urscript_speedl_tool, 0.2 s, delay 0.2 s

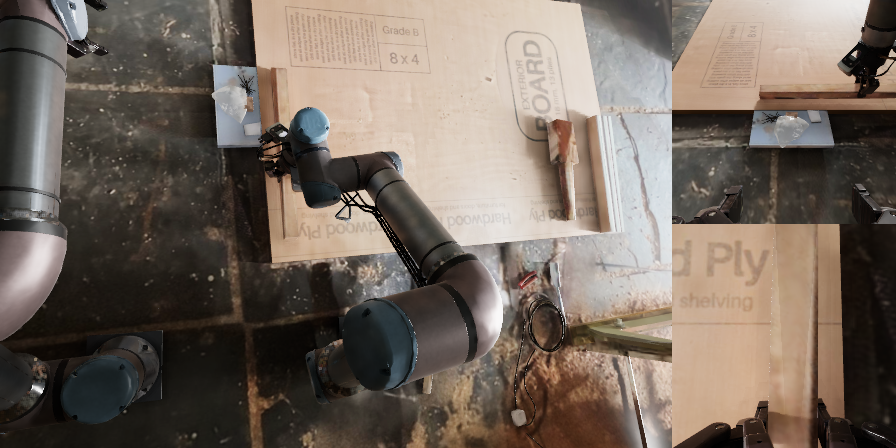R 174 1065 292, 1 100 -8, -99 0 -10, 40. L -222 810 480, 61 79 6, 10 0 -100, 88. Camera 1122, 28 95 15, 96 -28 0

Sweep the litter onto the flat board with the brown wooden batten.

speedl(in_tool([0.001, -0.010, 0.005, 0.00, 0.00, 0.00]), a=5) # right
rq_move(255) # right
speedl(in_tool([0.000, 0.000, 0.000, 0.00, 0.00, 0.00]), a=5) # left
rq_move(0) # left
